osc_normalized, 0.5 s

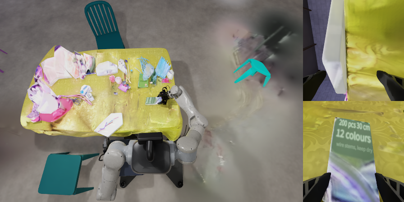R 475 -86 30, 1 64 -77, 100 -1 1, 64. L 140 405 -16, 99 12 0, 1 0 -100, 82. Camera -19 -15 1275, 37 0 -93, -5 -100 -2

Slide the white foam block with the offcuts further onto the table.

[0.000, 0.000, 0.000, 0.000, 0.000, 0.000, 0.43, 0.089, 0.011, -0.043, -0.005, 0.005, -0.044, -1.00]
